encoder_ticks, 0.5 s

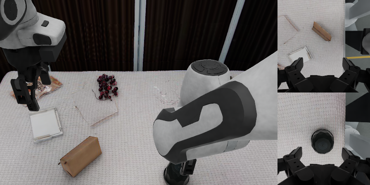R joints 11 -20 17 -171 12 151 62, 288 -123 122, 0 0 -100, -100 2 0, 85. L joints 0 -40 0 -153 -1 111 45, 327 245 318, -2 -2 -100, -100 0 2, 85. Camera -86 9 735, 72 0 -69, 3 -100 3
2168,1823,2241,102,2186,3771,2753,85,2049,1588,2048,306,2036,3316,2562,85

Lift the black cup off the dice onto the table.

2163,1854,2248,102,2180,3802,2761,85,2049,1588,2048,306,2036,3316,2562,85
